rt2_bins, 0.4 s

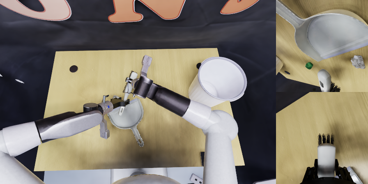R 560 29 156, 50 20 -84, -28 -88 -38, 36. L 449 76 150, 45 -46 -76, 33 88 -33, 46. Camera 187 4 982, 35 -1 -94, -3 -100 0

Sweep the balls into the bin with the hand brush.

0 128 128 128 128 128 128 255 131 125 124 128 130 128 92
